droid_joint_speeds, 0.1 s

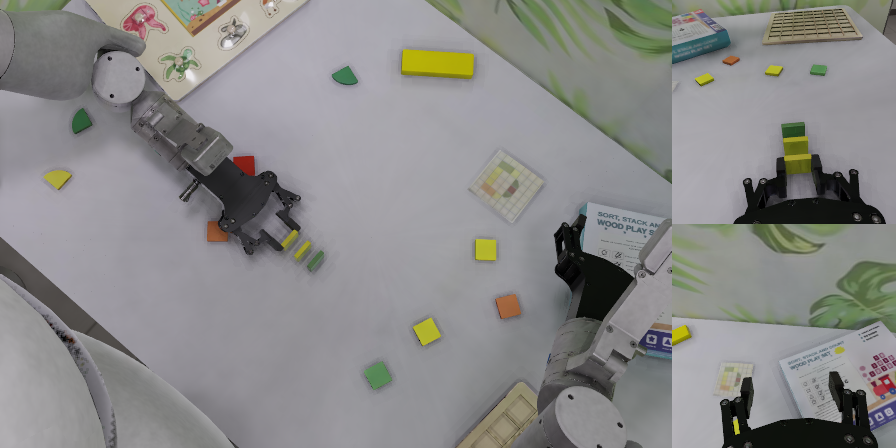R joints -7 19 -2 -126 30 61 -10, 462 -205 193, 80 16 -57, 17 -98 -3, 71. L joints -53 48 116 -72 -53 -43 -36, 289 92 20, -1 -94 -34, -100 1 0, 24. Camera 166 -95 1004, 17 14 -98, 63 -77 0

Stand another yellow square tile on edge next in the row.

[0.00, 0.00, 0.00, 0.00, 0.00, 0.00, 0.00, 0.00, -0.01, 0.00, 0.00, -0.01, 0.00, 0.02, 0.00, 0.73]
